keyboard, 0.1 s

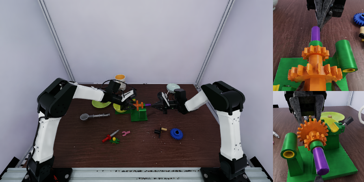R 114 581 553, -97 20 11, 11 1 99, 0. L -10 573 548, 86 50 6, 8 -1 -100, 33. Camera 665, 0 63 77, 100 -1 0

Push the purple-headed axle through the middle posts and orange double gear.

R> a1 L> d1 f1 s1 e1 x1
